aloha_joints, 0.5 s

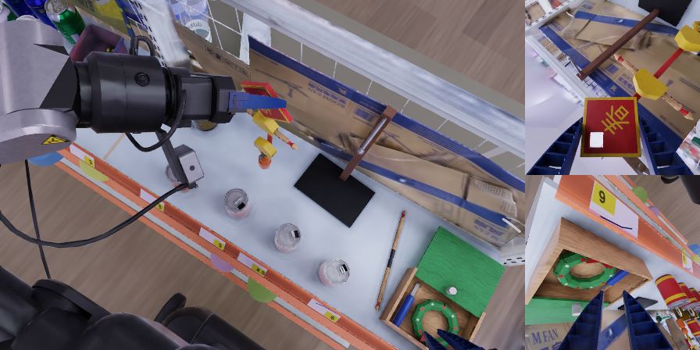R joints -80 -121 95 -121 -135 41 47, 303 -315 75, 27 45 -85, -61 76 21, 25. L joints 25 114 62 -122 -60 -38 33, 421 136 364, 63 -60 -49, 11 70 -71, 65. Camera 201 4 843, 25 15 -96, 52 -85 0
[0.439, 1.994, 1.085, -2.126, -1.054, -0.655, 0.572, 0.63, -1.393, -2.109, 1.653, -2.108, -2.364, 0.710, 0.821, 0.24]

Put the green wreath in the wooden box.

[0.439, 1.994, 1.085, -2.126, -1.054, -0.655, 0.572, 0.24, -1.403, -2.133, 1.632, -2.111, -2.372, 0.740, 0.825, 0.23]
